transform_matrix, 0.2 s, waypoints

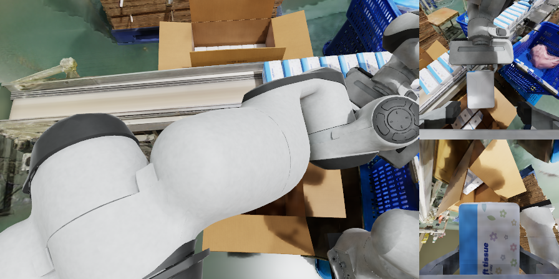R 353 -322 176, -63 66 -41, -71 -70 -2, 48. L 282 -275 277, 28 -31 -91, -75 -66 -1, 77. Camera 49 80 906, 35 1 -94, -4 -100 -3
right matrix: 0.300 -0.713 -0.633 0.353 -0.282 -0.701 0.655 -0.322 -0.911 -0.018 -0.411 0.176; gripper: 0.048
left matrix: 0.601 -0.747 0.283 0.282 -0.680 -0.665 -0.310 -0.275 0.420 -0.006 -0.908 0.277; gripper: 0.077

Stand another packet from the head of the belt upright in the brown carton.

right matrix: 0.271 -0.732 -0.625 0.348 -0.282 -0.682 0.675 -0.331 -0.920 -0.007 -0.391 0.176; gripper: 0.044
left matrix: 0.600 -0.747 0.287 0.286 -0.678 -0.665 -0.315 -0.279 0.426 -0.006 -0.905 0.269; gripper: 0.078
